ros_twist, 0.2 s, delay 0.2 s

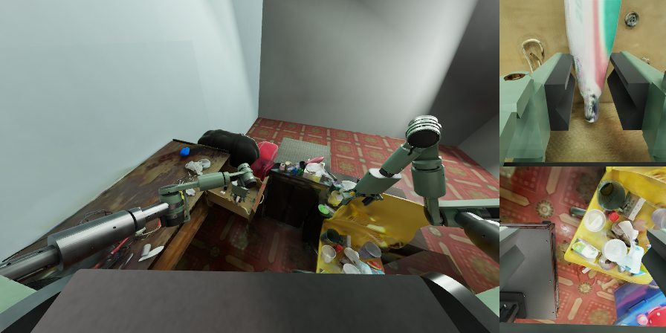R 436 -443 105, 3 1 -100, 0 -100 -1, 75. L 613 82 -142, 14 15 -98, -31 -93 -19, 22. Base. Camera 103 -3 630, 73 1 -68, 1 -100 0

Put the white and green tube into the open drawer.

right_twist: {linear: {x: 0.000, y: 0.000, z: 0.000}, angular: {x: 0.00, y: 0.00, z: 0.00}}
right_gripper: {position: 0.075}
left_twist: {linear: {x: -0.009, y: 0.000, z: -0.061}, angular: {x: 0.01, y: 0.02, z: 0.01}}
left_gripper: {position: 0.036}
cmd_vel: {linear: {x: 0.000, y: 0.000}, angular: {z: 0.00}}
